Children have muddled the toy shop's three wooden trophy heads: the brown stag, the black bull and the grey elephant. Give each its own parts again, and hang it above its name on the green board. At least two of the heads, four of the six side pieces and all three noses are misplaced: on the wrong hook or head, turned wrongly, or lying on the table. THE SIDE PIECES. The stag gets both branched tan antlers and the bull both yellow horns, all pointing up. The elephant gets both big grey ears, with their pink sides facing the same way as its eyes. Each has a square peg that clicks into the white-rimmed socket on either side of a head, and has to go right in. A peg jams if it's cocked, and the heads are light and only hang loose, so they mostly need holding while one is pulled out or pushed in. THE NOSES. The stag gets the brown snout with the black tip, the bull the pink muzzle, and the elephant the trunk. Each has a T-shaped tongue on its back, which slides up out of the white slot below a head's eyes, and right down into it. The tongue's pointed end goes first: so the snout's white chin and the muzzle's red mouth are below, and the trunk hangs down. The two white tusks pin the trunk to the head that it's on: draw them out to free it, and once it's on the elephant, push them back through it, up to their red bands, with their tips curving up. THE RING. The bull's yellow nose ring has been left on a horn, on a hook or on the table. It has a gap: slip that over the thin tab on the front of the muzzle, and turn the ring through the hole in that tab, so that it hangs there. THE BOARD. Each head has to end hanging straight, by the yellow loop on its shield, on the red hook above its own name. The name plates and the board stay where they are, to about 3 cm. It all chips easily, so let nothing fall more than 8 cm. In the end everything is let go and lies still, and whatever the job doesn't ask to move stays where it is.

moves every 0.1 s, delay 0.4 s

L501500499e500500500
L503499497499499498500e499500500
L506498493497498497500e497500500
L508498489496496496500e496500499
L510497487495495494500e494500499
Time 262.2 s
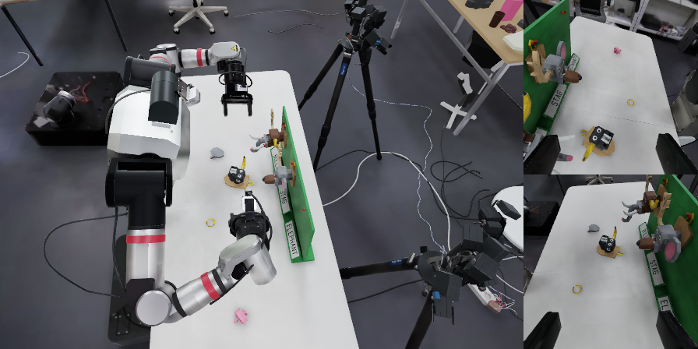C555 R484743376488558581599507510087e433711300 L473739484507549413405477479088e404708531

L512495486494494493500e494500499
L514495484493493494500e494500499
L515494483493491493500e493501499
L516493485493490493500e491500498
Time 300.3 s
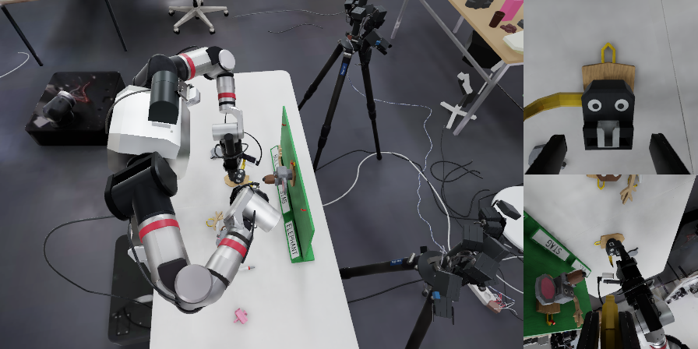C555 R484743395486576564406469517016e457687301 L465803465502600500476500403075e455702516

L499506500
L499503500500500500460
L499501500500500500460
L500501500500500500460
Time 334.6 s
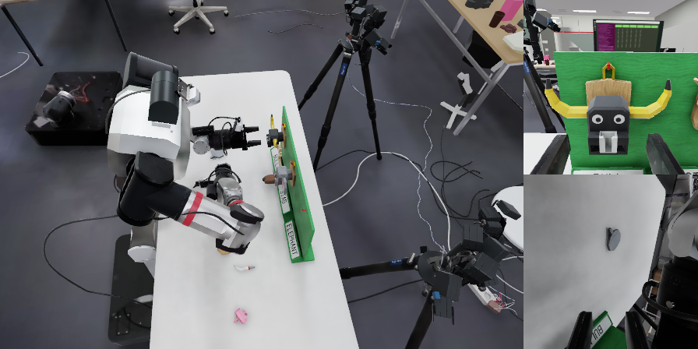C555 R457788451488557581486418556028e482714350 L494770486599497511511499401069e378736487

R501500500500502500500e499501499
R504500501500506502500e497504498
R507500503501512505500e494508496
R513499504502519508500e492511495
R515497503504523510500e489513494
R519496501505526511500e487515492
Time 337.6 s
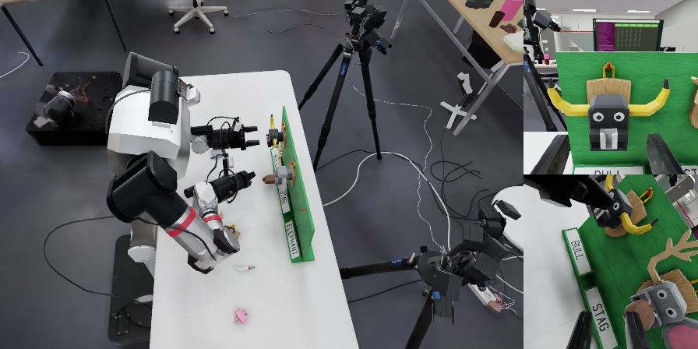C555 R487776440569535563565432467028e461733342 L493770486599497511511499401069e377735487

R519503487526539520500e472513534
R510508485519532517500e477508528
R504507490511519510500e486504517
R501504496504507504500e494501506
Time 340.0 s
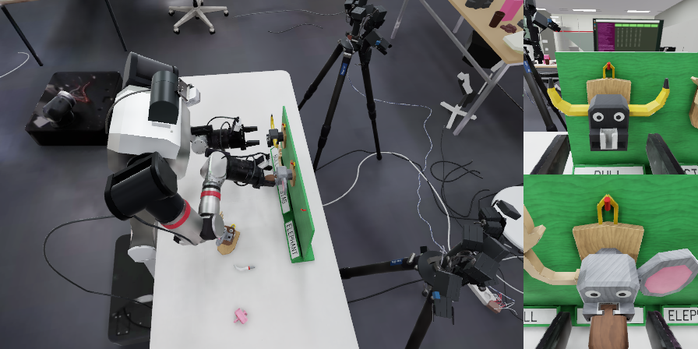C555 R508776436588547511512501401067e448742365 L493770486599497511511499401069e377735487

R506502500
R503500501500500500460
R502499501500500500460e506497501
R501498500500500499460e506497501
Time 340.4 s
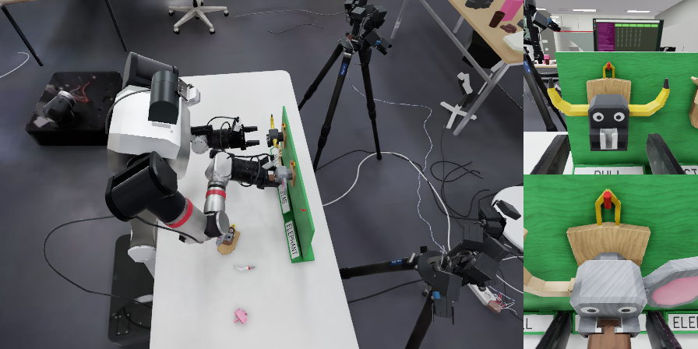C555 R512779437588547511512501401067e452741366 L493770486599497511511499401069e377735487

R501498500500500499460
R501499500500500499460
R501493500
R500487500
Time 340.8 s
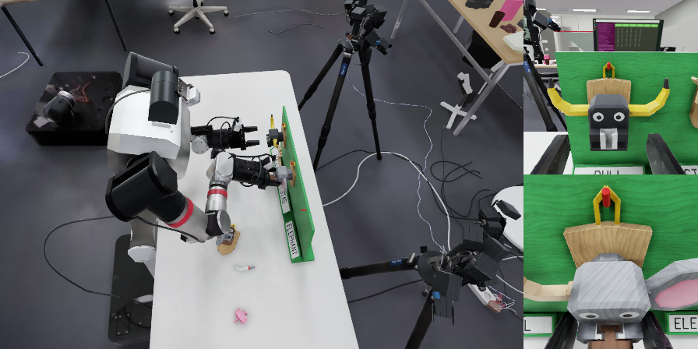C555 R513779437587547511512501401056e453740366 L493770486599497511511499401069e377735487

R499488501
R498493501
R494496500
R491496499e505498498
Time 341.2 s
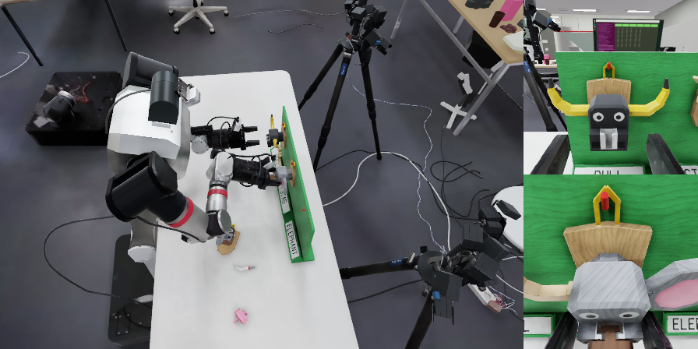C555 R512778436588547511512501401056e454740366 L493770486599497511511499401069e377735487

R492497499e506497498
R484486499
R471478498
R480486500
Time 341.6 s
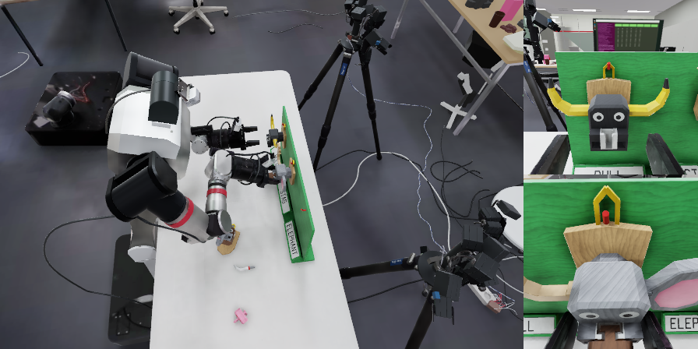C555 R511775436588547511511501401056e454740365 L493770486599497511511499401069e377735487

R494496501
hold
hold
R497495498498494494490
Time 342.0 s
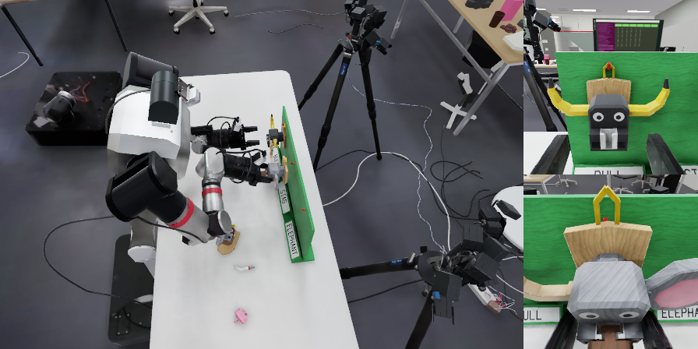C555 R503770435588546511511501401056e454740364 L493770486599497511511499401069e377735487

R496491496497489487490
R495490496497488485490
R495490497497488486490
R495490497496488486490e502497479
R495490496496488485490e502496478
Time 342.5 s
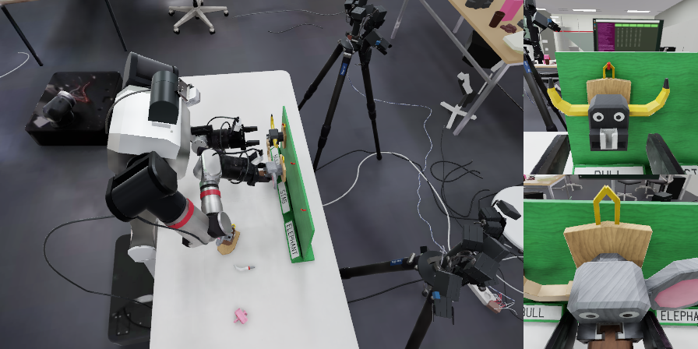C555 R502768435590541515517498401056e454740362 L493770486599497511511499401069e377735487

R494492495497488486490
R494491495497487486490
R495489496496487485490
R495490496496488485490
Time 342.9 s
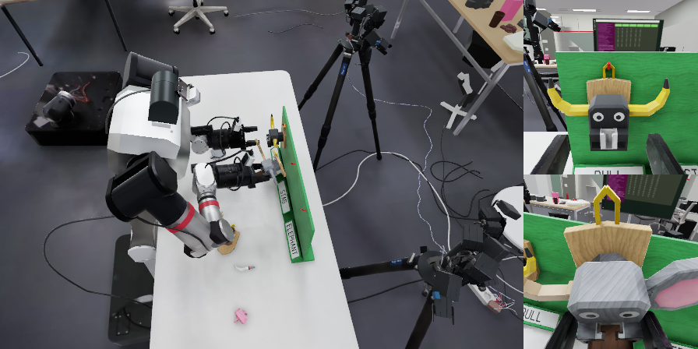C555 R500764433593522529532487406056e457738353 L493770486599497511511499401069e377735487

R495490496497488485490
R495491496497488485490
R495491495496488485490
R495491495496488485490
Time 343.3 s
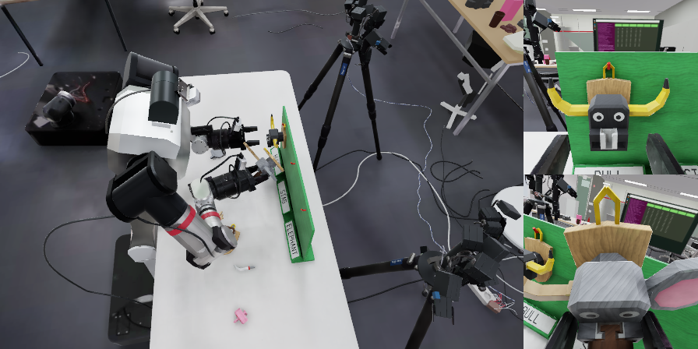C555 R498760431589504545545474415056e460735345 L493770486599497511511499401069e377735487

R498495497498493492490
Re497500495
Re495502497
hold
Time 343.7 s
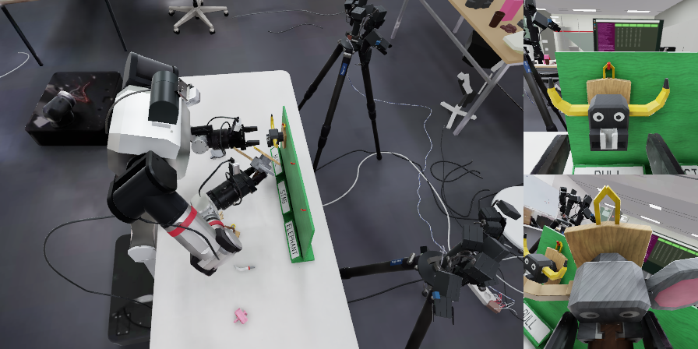C555 R495756429578488561552459425056e464730339 L493770486599497511511499401069e377735487

hold
hold
L491495498500500500460
L483489497500500500460
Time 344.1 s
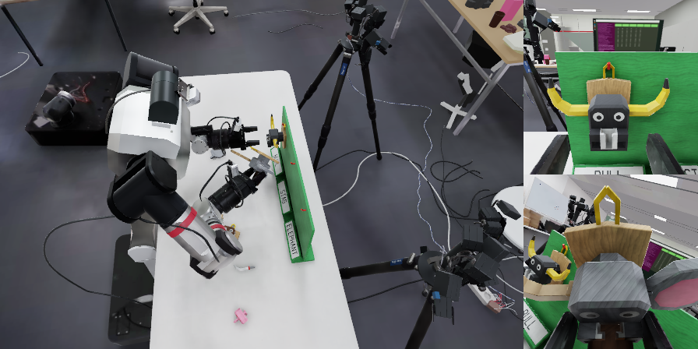C555 R495755429575486564553455428056e464729337 L493770486599497511511499401069e377735487

L488494498500500501470
L496499499500500501488
hold
hold
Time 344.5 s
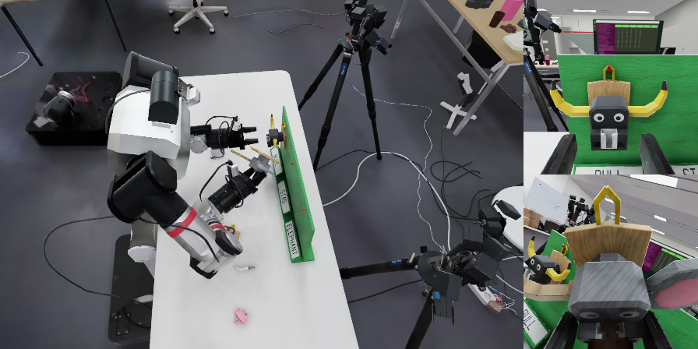C555 R495755429575486564553455428056e464729337 L491768486599497511511499401047e375734487

hold
L502497498501501498500e503501504
L508487492504506494500e508501513
L514475482508513489500e516501525
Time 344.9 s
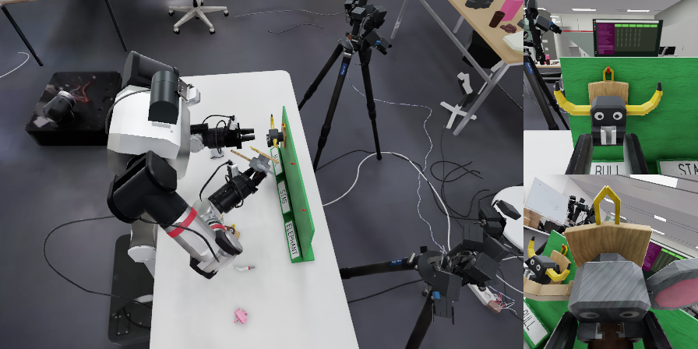C555 R495755429575486564553455428056e464729337 L489767486599498511511500401026e373733487

L516463472512519484500e524500536
L513456464514524480500e532497544
L505454458516529477500e540491549
L493457455518535476500e545484550
L481464458519539477500e548476549
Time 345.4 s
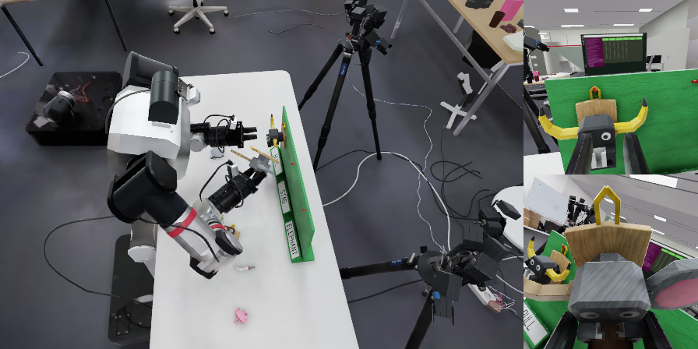C555 R495755429575486564553455428056e464729337 L493759481599485497499508400026e378732494

L470475467520540480500e549468546
L461486479521541484500e546461541
L458496495522539488500e541457534
L459502509523535492500e534455527
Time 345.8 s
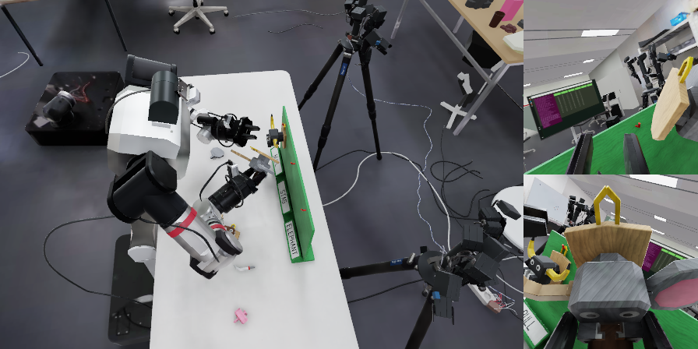C555 R495755429575486564553455428056e464729337 L491741463576461449462537415026e394727513

L464504519522530496500e526457521
L471504525519524499500e520462515
L479504523515517500500e514471509
L489502515509509500500e507483505
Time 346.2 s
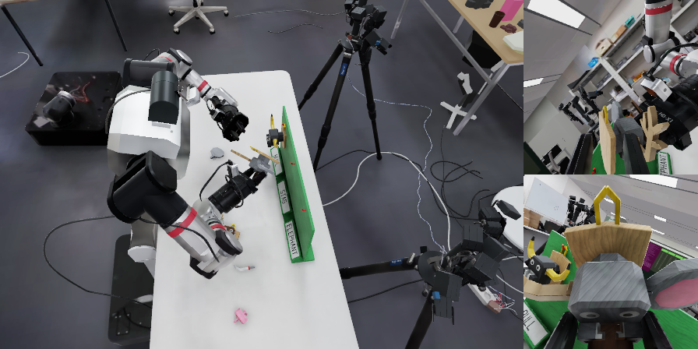C555 R495755429575486564553455428056e464729337 L474736457524472407436568463026e411712529

L496500506503503500500e503494502
hold
hold
hold
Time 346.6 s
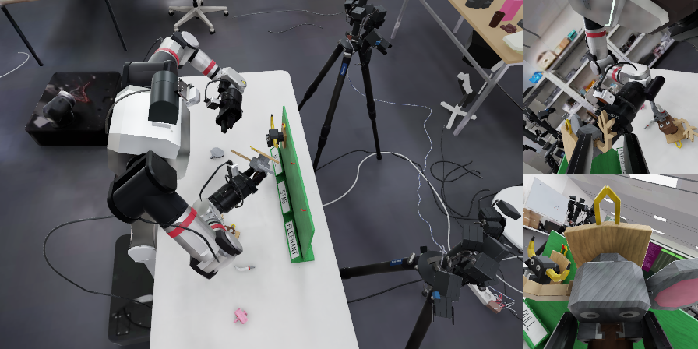C555 R495755429575486564553455428056e464729337 L463737465493496400432573501026e419698535

hold
L501501498501502501500e503500500
L502503492504505502500e509500499
L504505485508509502500e517500497
L507506481513513501500e524499496
L511507478517514500500e530496494
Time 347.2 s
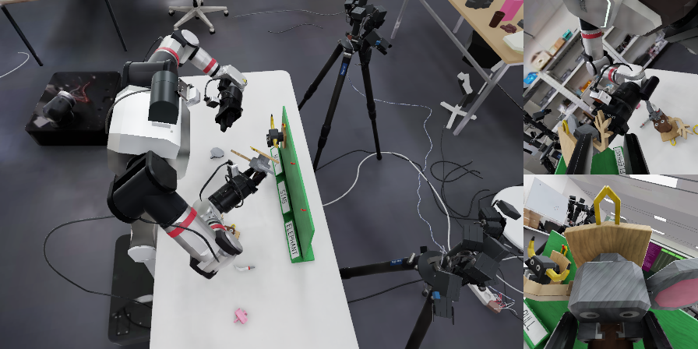C555 R495755429575486564553455428056e464729337 L462738466491497400432573504026e420696535

L516508478520514499500e535493492
L520508480522513498500e537490490
L524506483523510495500e535485489
L527503486523507492500e532482489
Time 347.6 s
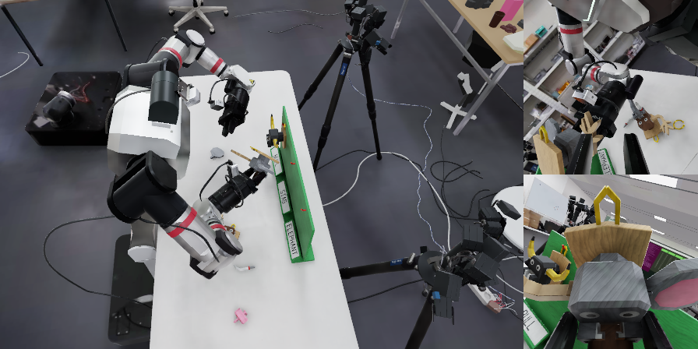C555 R495755429575486564553455428056e464729337 L464741460476513404432568526026e427695534

L528500489521504491500e528481489
L526498491517502491500e523482490
L521497493512501493500e517486491
L513497496507501495500e510491494
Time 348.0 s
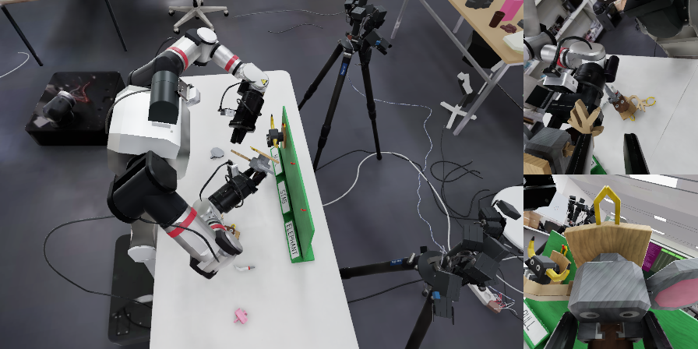C555 R495755429575486564553455428056e464729337 L473744453463545418440556557026e441691530

L505499498503501498500e504497498
hold
hold
hold
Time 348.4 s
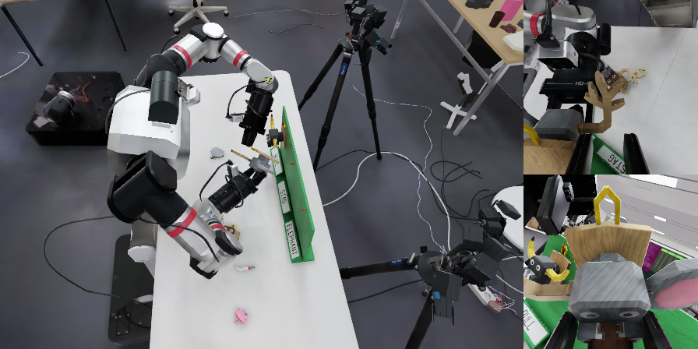C555 R495755429575486564553455428056e464729337 L482744450467565432448548571026e450684526

hold
L498502497
L496504495
L495505495
L494506495
L495507494500500501500
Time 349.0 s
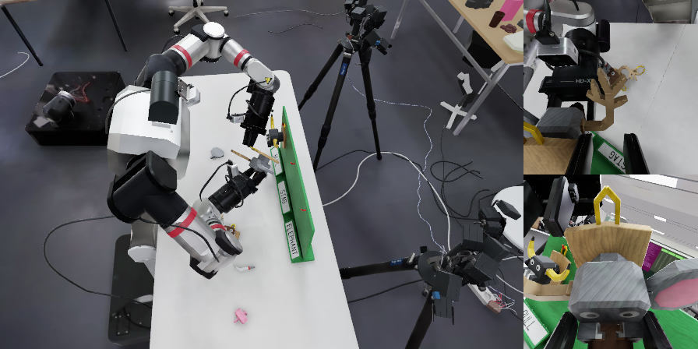C555 R495755429575486564553455428056e464729337 L483744450468567433449547572026e451684525

L495507495
L496507495
L496507494
L496506494
